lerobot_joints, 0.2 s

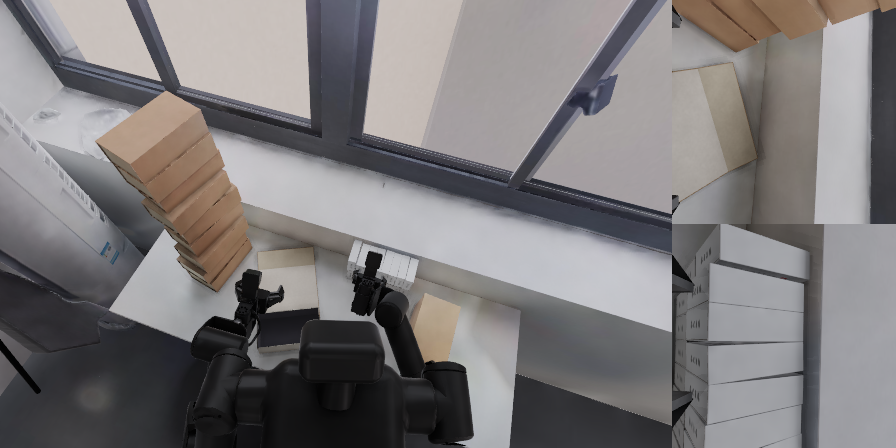R joints -5 -8 21 -120 -64 54 -79, 436 -109 137, 65 -17 -74, -25 -97 0, 72. L joints 21 13 11 -161 23 80 6, 359 235 221, 81 -9 -58, -13 -99 -4, 107. Camera -84 15 1325, 52 0 -85, 5 -100 3
{"right_j1.pos": -5.3, "right_j2.pos": -8.0, "right_j3.pos": 21.3, "right_j4.pos": -120.1, "right_j5.pos": -64.4, "right_j6.pos": 54.0, "right_j7.pos": -79.3, "right_grip.pos": 68, "left_j1.pos": 21.2, "left_j2.pos": 13.0, "left_j3.pos": 11.2, "left_j4.pos": -161.0, "left_j5.pos": 23.5, "left_j6.pos": 79.8, "left_j7.pos": 5.7, "left_grip.pos": 100}

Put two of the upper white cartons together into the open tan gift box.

{"right_j1.pos": -6.5, "right_j2.pos": -9.6, "right_j3.pos": 22.4, "right_j4.pos": -119.1, "right_j5.pos": -66.0, "right_j6.pos": 52.1, "right_j7.pos": -79.8, "right_grip.pos": 67, "left_j1.pos": 21.2, "left_j2.pos": 13.0, "left_j3.pos": 11.2, "left_j4.pos": -161.0, "left_j5.pos": 23.5, "left_j6.pos": 79.8, "left_j7.pos": 5.7, "left_grip.pos": 100}
